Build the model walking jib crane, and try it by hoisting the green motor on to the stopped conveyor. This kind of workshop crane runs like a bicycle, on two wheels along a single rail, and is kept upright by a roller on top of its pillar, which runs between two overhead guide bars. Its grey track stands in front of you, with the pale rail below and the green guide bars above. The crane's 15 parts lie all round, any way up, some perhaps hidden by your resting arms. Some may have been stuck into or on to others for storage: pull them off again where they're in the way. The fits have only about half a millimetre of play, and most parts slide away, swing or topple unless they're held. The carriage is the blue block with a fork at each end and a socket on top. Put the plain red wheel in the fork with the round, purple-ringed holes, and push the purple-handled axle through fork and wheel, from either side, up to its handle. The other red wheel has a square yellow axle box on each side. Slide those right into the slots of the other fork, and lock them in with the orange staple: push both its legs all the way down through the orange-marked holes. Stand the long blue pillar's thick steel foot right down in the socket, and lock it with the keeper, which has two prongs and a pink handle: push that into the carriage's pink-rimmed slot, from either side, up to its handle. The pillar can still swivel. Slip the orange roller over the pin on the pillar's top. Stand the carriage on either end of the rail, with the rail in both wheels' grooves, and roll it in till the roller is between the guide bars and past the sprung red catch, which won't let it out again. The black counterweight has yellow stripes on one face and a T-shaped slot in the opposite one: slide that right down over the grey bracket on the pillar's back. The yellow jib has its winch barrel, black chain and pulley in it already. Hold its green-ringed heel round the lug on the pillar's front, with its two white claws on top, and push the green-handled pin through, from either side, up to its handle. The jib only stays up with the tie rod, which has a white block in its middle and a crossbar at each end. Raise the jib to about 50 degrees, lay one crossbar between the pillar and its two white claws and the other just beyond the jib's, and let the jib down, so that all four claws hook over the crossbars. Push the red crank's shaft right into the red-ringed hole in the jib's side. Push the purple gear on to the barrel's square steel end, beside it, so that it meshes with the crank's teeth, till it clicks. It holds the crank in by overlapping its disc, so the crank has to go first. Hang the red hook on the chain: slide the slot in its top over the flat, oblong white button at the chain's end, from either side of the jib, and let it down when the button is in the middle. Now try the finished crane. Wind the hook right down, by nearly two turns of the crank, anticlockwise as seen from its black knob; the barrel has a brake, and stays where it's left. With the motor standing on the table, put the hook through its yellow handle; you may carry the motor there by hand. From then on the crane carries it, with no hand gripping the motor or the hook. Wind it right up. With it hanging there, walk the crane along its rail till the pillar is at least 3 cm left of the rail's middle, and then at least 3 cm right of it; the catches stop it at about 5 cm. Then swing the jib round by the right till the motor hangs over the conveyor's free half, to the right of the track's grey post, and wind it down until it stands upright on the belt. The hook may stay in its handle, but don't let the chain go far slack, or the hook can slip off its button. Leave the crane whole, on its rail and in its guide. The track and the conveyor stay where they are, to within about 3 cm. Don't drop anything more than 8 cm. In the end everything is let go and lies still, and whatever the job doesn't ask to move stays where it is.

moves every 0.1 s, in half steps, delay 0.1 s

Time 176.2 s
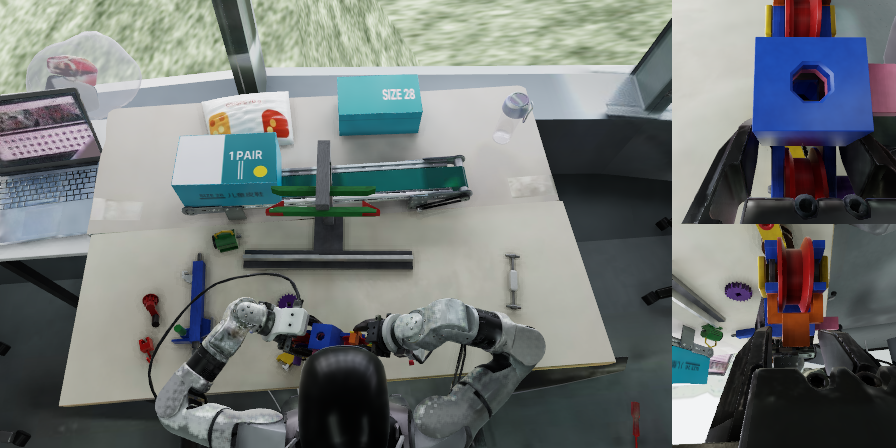C564 R503726300437577510481497402032e570697291 L490745302582555483483496402050e427722271

R497496499
R497496499
R497496499
R497496499
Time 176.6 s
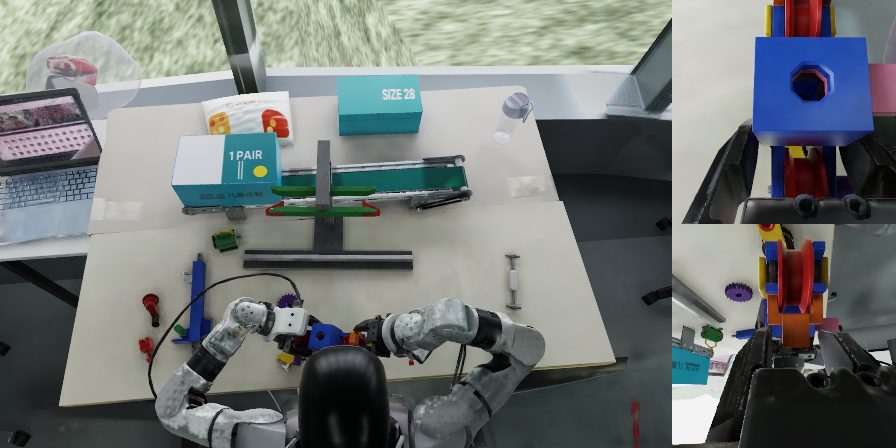C564 R503726300437577510481497402032e570696291 L490745302582556483483496402050e427722271

R497496499
R497496499
R497496499
R497496499
R497496499
R497496499
R497496499
R497496499
R497496499
R497496499
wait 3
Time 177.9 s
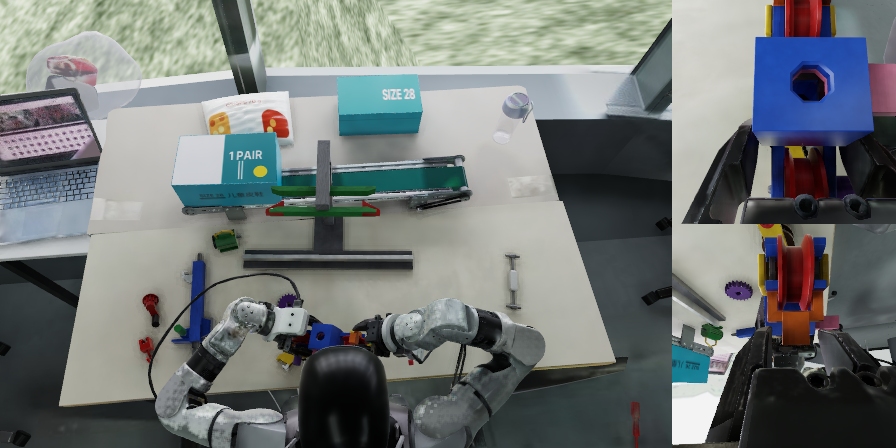C564 R502725300437577510481497402032e571696290 L490745302582556483483496402050e427722271

R520478501497504502500 L496498505
R542456500495508503500 L491494508
R549456505487520506500 L487494514497496499490
R545468505480528509500 L487492514497494499490
R538480510475534510500 L488490511494490499490
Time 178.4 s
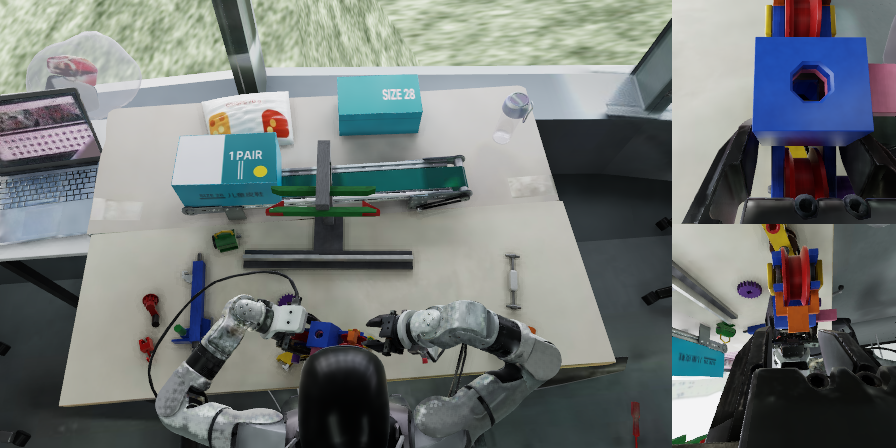C564 R509720301436576513472493404032e575693284 L489744303582555483483495402050e427721271

R533484516476536512500e521470446 L488490511493488497490
R530488518478538510500e515468448 L490490510493486497490
R531496520477538509500 L491492508492486498490
R531500517477538509500 L492494506492486498490
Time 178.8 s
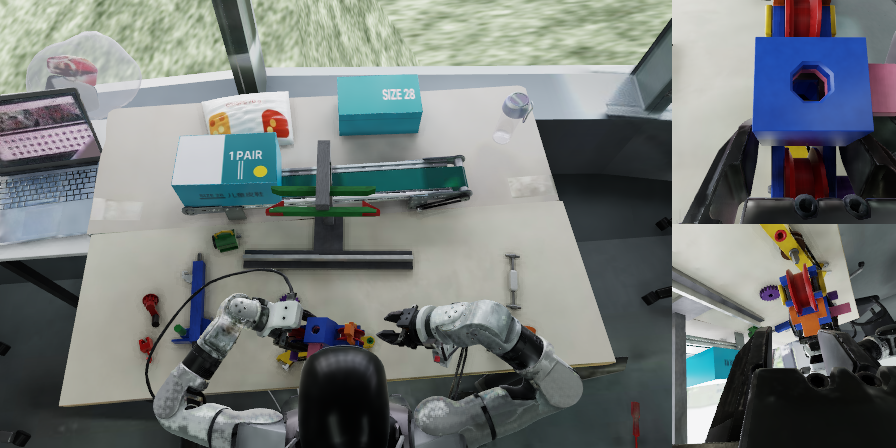C564 R516717305436575518452480415032e578688275 L487742305583554486489492401050e427721271

R536500521479542508500 L492494503492488498490
R538500523480544506500 L495494503492488498490
R538498523482542505500 L496494505493486497490
R540500523482544503500 L498494504493486497490
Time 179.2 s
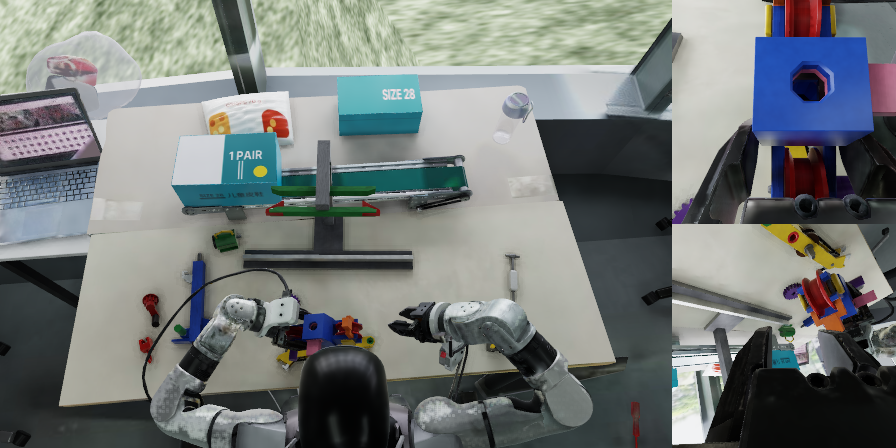C564 R524717309440576527431469435032e579684268 L487741306585552491497487401050e426719270

R543502524483544500500 L496494505493486500490e493486493
R544506521483544497500 L499494506494488499490e492486496
R547508519484544494500 L501496504494488499490
R547508516483544493500 L502496503494488499490
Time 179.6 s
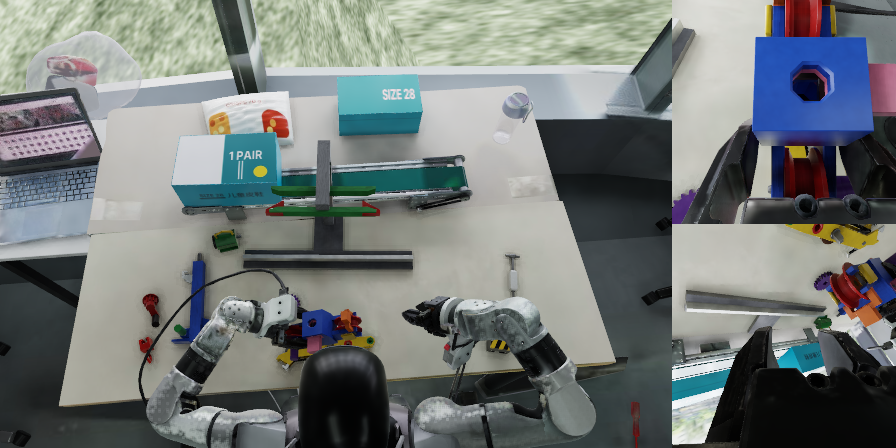C564 R531718313449579534417467455032e579682265 L487740307586551495503485401050e425718269

R547508516482544491500 L499498503493486500490
R543508516484544491500 L501496504494486499490
R540506519485544493500 L503496505494486499490
R535504522489546495500 L505496507496486501490
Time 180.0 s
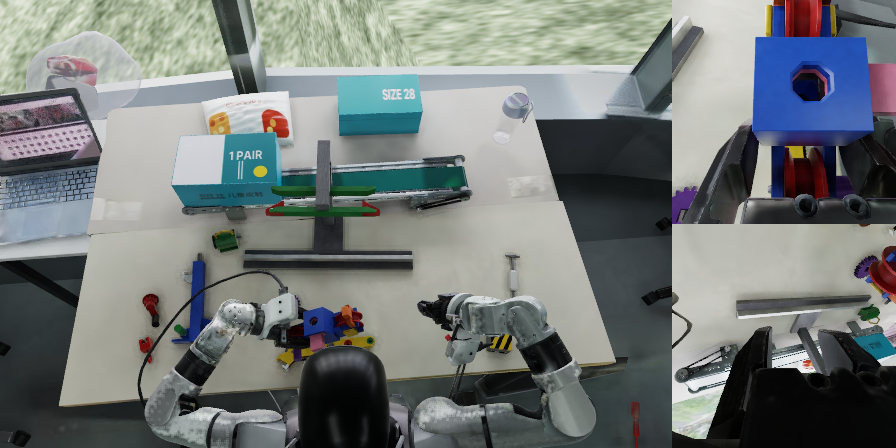C564 R539719317465585539407470480032e579682265 L488739307586550500511481402050e425718268

R532502524492548498500 L503498505496486501490
R532502524493548500500 L503500505496486501490
R532504524493548500500 L505500504497486502490
R532504522494548502500 L506500505497486502490
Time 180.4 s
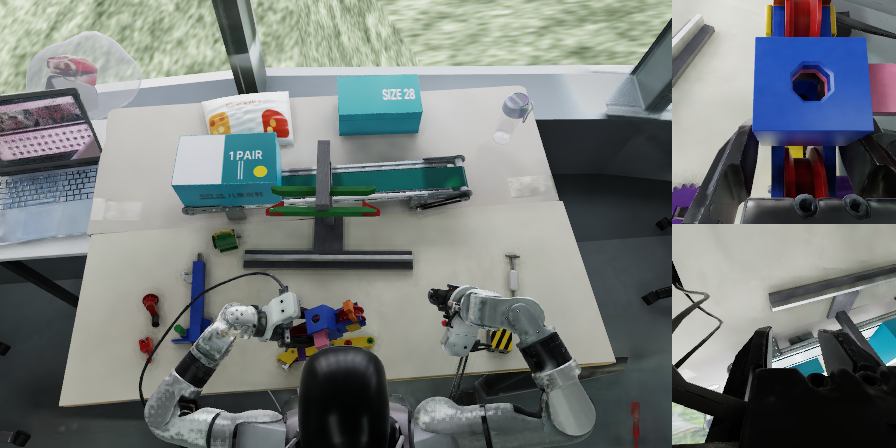C564 R545719321478587544404472508032e579682265 L489739308586551506519479404050e425718268

R531506520492548503500 L508500504497486502490
R532506514491546504500 L509500506498486501490
R531508513492546506500 L511500505498486501490
R532508507492546506500 L512502506498486501490
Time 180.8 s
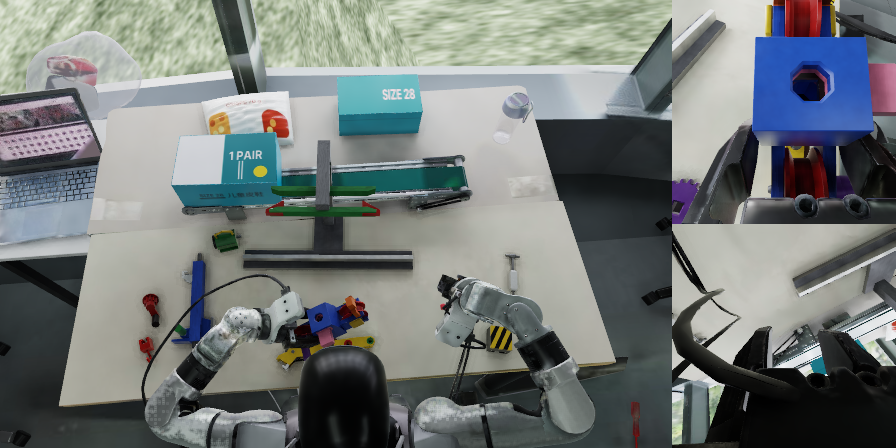C564 R551719325490588546411472536032e579682265 L490739309584552512527478406050e425718268

R533510506492548506500 L512502506498486501490
R534510500490548507500 L512502506500486500490
R533510499488546508500 L512502506500486500490
R522508497492530506500 L508500504500492500490
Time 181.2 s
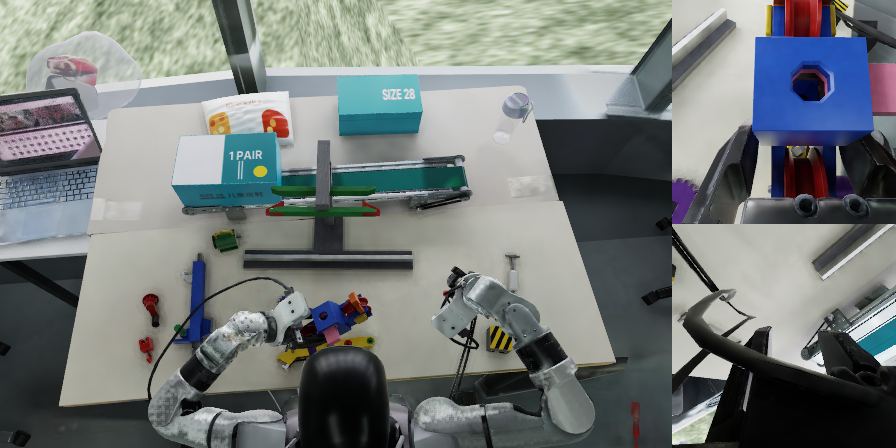C564 R557721326500590543425471560032e579682265 L492740310583553519535478409050e426720268

R519508496493526505500 L508502504499492503490
R520508494493526505500 L507502507501492502490
R520508494492528506500 L509504503501492502490
R514504495495520503500 L506504501
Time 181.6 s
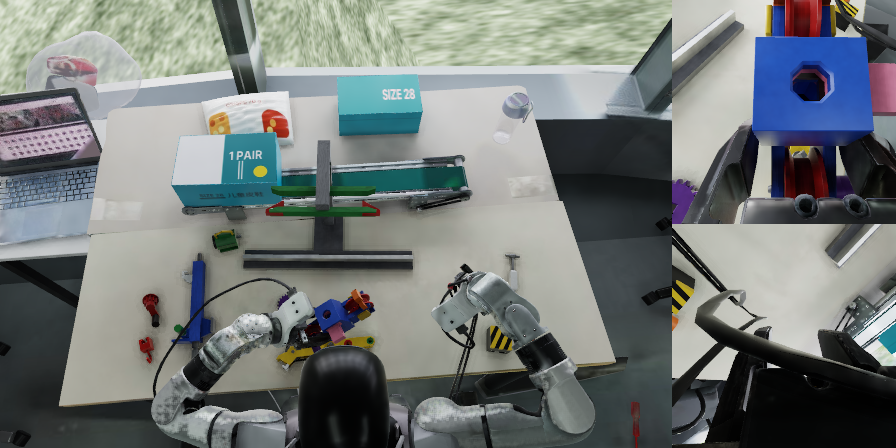C564 R560722326504592539438472573032e579682265 L494740311581554523540479411050e426721269

R514504495496518505500 L506502501500496500490
R515506494495520506500 L509502503501494502490
R518508495495524506500 L511502502501494502490
R515506497495522506500 L508502502501494502490
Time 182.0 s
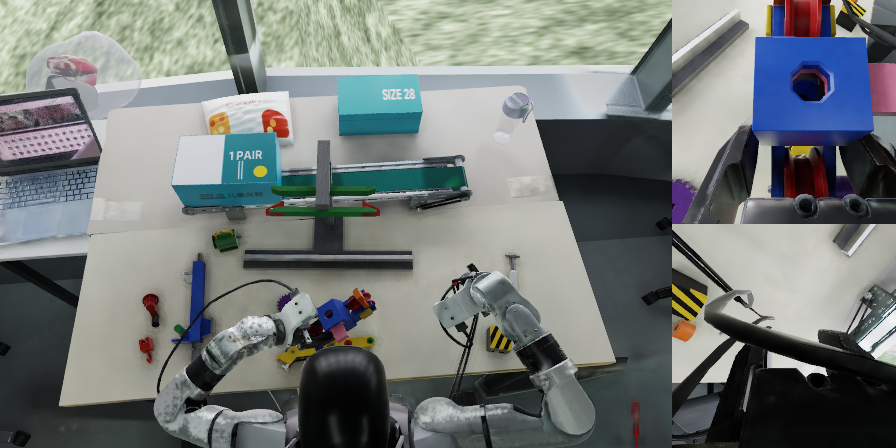C564 R562723325505593536447472580032e579682265 L495740311579555526543480412050e427722270

R510504498498514504500 L504502502
R506502498498506501500
hold
hold
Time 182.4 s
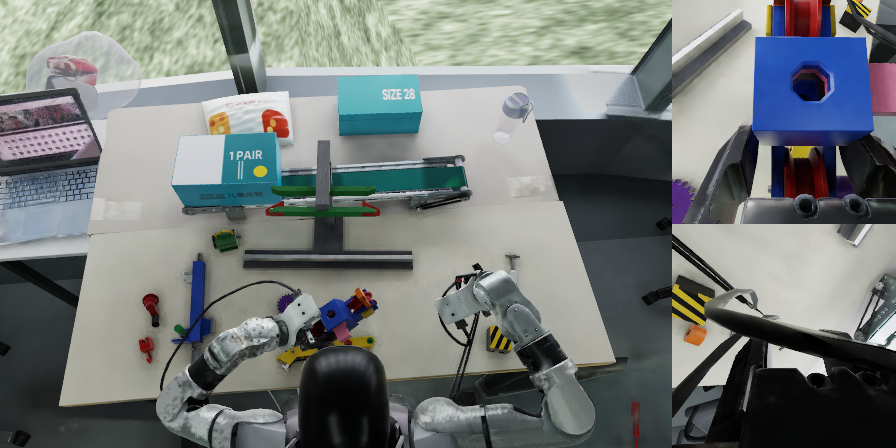C564 R564723324506594534454472584032e579682265 L496741311578556528545481413050e427722271

hold
hold
R510504498496516505520 L507502503502496499490
R520506494495532511520 L512502504501492502490
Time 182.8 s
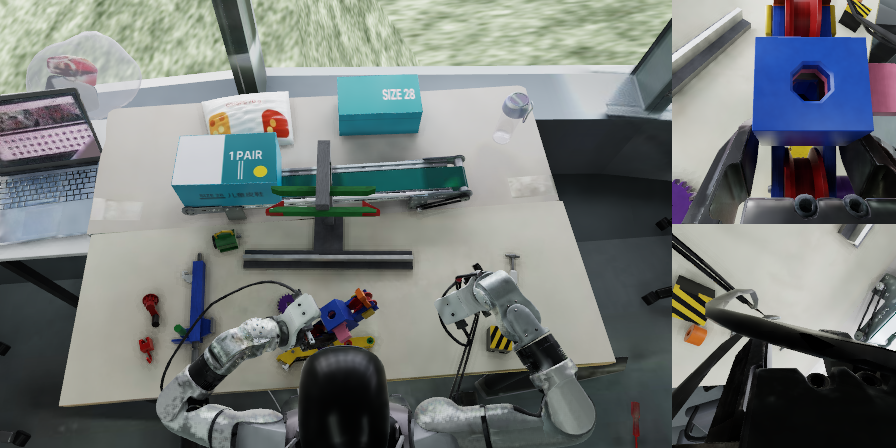C564 R564723324506594534456473585041e579682265 L496741312578556529546481413050e428723271

R523508491493542515510 L517504503502490503490
R525510490493544517500 L517508500502488506490
R526510492493544517500 L517512503502488506490
R525510490493544517500 L517510503502488506490
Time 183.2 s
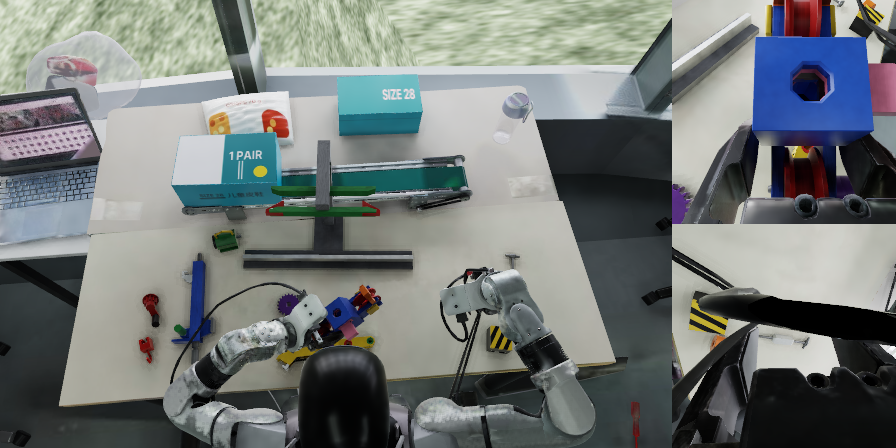C564 R569725323505596527482474595051e579682264 L499741313575556535552483416050e430725273

R526508492495544518500 L518510505502488506490
R524508493497544517500 L519512504500488507490
R525506495497544517500 L522512504500490507490
R524508493498544518500 L522514504500490507490
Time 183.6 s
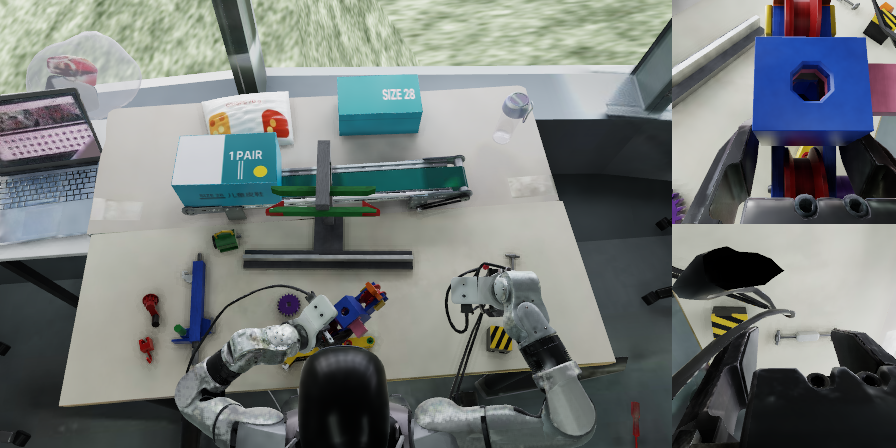C564 R572727321502597524506476597051e579681264 L503742314571557541558486420050e434728276

R525508495498544518500 L525518505498488508490
R525510495498544518500 L528518505498488508490
R525508497501544519500 L531518506497490509490
R524510496499542520500 L531518506497490509490
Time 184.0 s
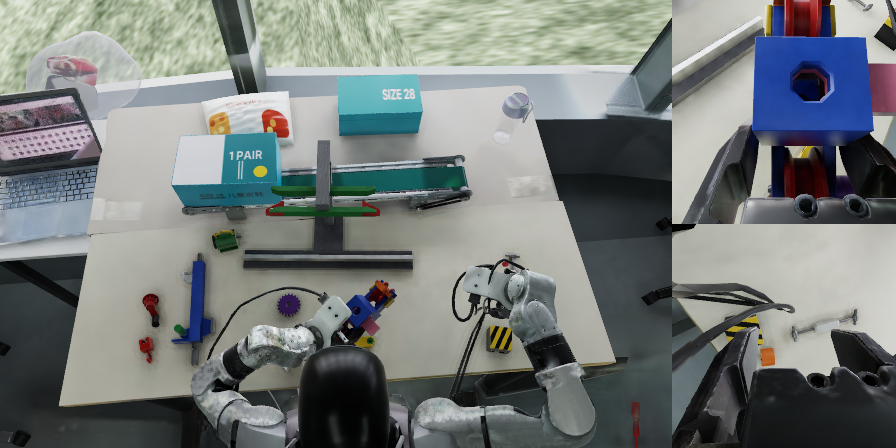C564 R577729320497597523537480591051e579681264 L508744315565560546564489424050e440731282

R523510494501542519500 L532516507496488508490
R525510495500544517500 L532514507497490507490
R524512493498544518500 L530514508497490507490
R525512495498544518500 L528514509497490509490
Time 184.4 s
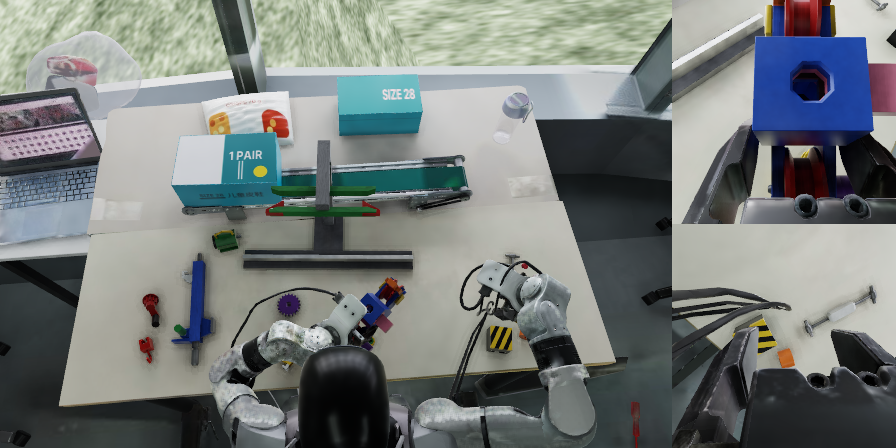C564 R580731319491597524561486578051e579681263 L514746317560563550570490429050e448733286

R523514491498544518500 L531514510496490508490
R523516491498544518500 L533514509496492508490
R525516490498544518500 L532514507496492508490
R525516490498544518500 L532514507497492509490
